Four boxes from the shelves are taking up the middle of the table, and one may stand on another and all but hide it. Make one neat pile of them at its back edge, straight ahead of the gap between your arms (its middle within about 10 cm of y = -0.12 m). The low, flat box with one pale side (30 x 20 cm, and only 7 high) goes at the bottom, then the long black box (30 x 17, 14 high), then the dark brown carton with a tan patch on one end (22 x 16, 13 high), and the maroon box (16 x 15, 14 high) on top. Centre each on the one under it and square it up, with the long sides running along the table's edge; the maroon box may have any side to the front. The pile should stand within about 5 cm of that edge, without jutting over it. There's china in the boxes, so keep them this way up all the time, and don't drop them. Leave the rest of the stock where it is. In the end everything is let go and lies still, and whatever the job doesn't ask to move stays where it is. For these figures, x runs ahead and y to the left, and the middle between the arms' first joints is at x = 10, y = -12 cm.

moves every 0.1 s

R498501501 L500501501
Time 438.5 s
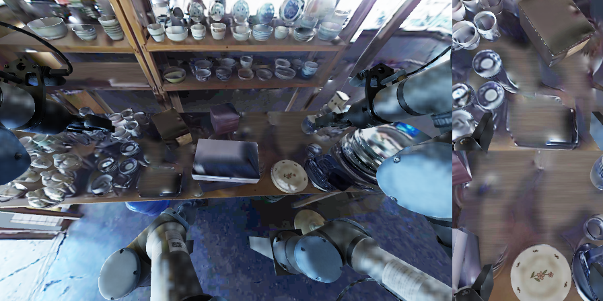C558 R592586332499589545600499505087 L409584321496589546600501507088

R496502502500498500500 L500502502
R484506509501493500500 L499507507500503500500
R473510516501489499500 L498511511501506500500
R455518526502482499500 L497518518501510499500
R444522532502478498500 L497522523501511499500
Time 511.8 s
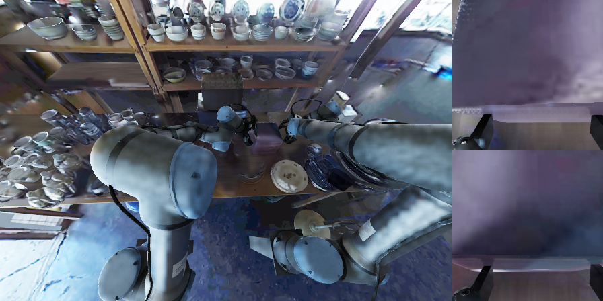C558 R589668383445583510492483598088 L550668381555580522509520403088

R497492500 L503493499
R497488500 L503489499
R497486501 L502486499
R498486501 L502486499
R498490501 L503489499
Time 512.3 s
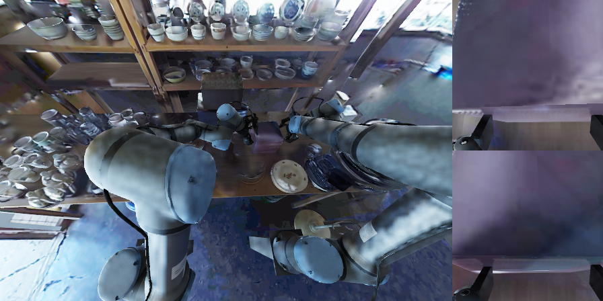C558 R589664383445583510492483598088 L550664381555581522509520402088

R498493501 L503492500
R498496500 L503495500
R498497500 L502496499
R498497500 L502497499
R498498500 L502497499
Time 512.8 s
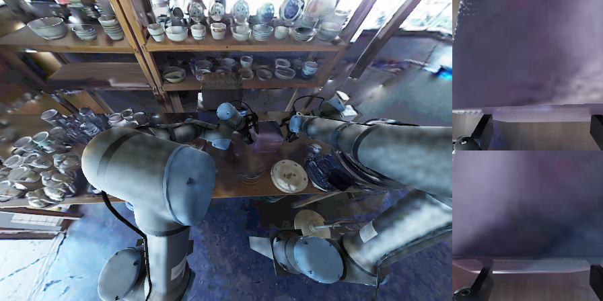C558 R589663383445583510492483598088 L550663381555581522509520402088

R498498500 L502498499
R498498500 L502498499
R498498500 L502498499
R498498500 L502498499
R498498500 L502498499
R498498500 L502498499
R498498500 L502498499
R498498500 L502498499
R498498500 L502498499
R498498500 L502498499
R498498500 L502498499
R498498500 L502498499
R498498500 L502498499
R498498500 L502498499
R497496500 L502496499
R497495500 L503494500
R496485501 L502485500
R496477502 L501476501
R494460503 L499459502
R493450503 L498449503
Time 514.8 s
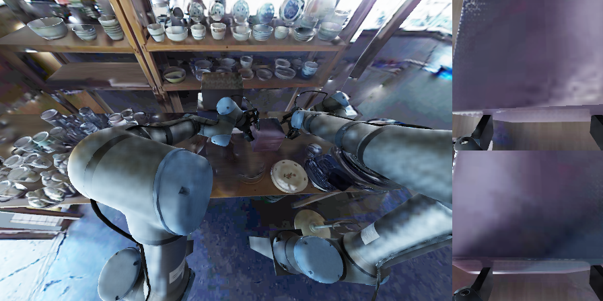C558 R588654384445583510492483598088 L550655381555581522509520402088

R492438504 L497437503
R492433504 L497432503
R492430505 L497429504
R492429504 L497428504
R492430504 L496429504
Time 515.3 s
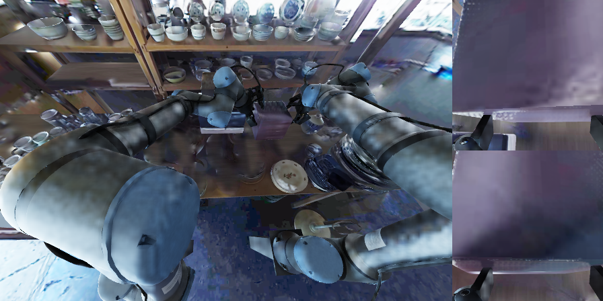C558 R585625386445583510492483598088 L547626383555581522509520402088

R491429504 L496428503
R491430504 L496429503
R491429504 L496429503501501499500
R492430503 L496429503
R492430504 L496429503
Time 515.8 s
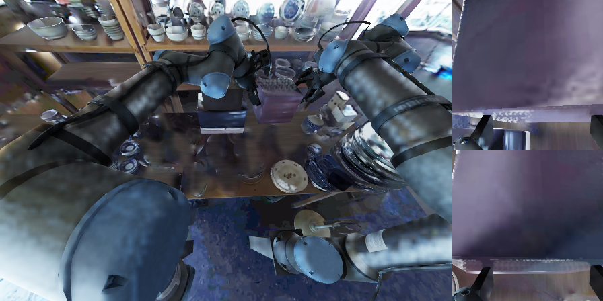C558 R583598387445583510492483598088 L545598385555580522509520402088

R490432505 L494432504
R488435506 L492434506
R480448512 L485446512
R473457516 L478457517
R460473525 L466474525500501500500
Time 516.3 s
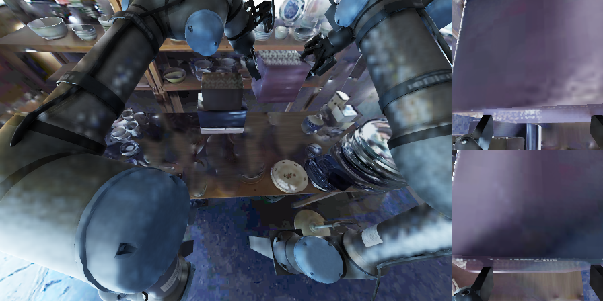C558 R575570392445583510492483598088 L537570390555580522509521403088

R454482529500501500500 L459482530
R446493535 L452493535500502500500
R443496537 L449496537
R441499538 L447500538
R441499538 L447499539
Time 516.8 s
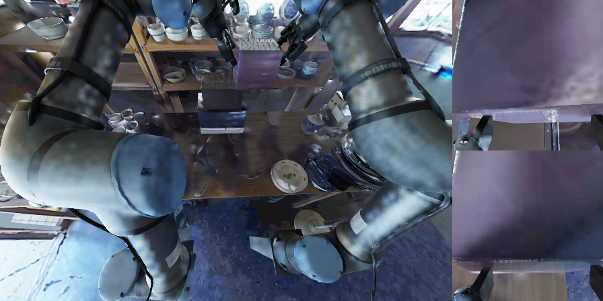C558 R552567408445583510493483598088 L514567406555581521507521402088

R441500538500501501500 L448501539500502499500
R441501538 L448502539
R444507535 L452508536
R447511534 L454511534
R456518527 L464518528
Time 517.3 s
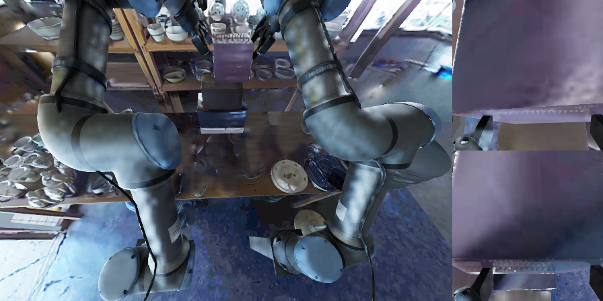C558 R531569423445583511495483598088 L493569421556580520506521402088

R463520523 L470520523
R476520513500500500500 L483521514
R482517508 L490518509
R491512503 L499513504
R494506500 L501507501
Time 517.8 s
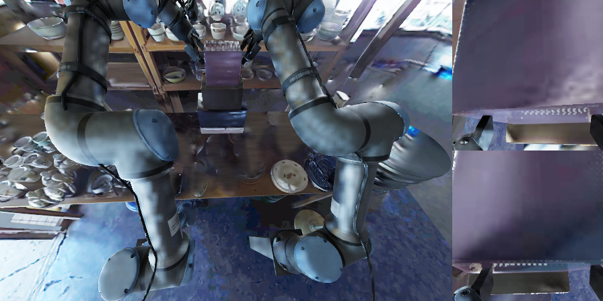C558 R521579430445583511495484599088 L483578428556581520506520402088

R497500498 L503502499
R498499498 L502500498
R500499499 L499500499
R503501499 L496502499
R509501499 L490502499
